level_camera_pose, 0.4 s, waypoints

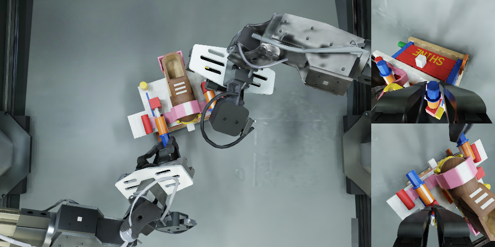R 47 567 115, -30 95 -12, -93 -27 25, 0. L -40 591 2, 26 75 60, -83 49 -26, 15. Camera 714, -1 100 7, 100 1 0
R512642279470595488407473525000 L490648250526575560417549474015

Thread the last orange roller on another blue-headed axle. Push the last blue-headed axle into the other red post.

R514648276476596486405479524000 L489647255525576560417549473000
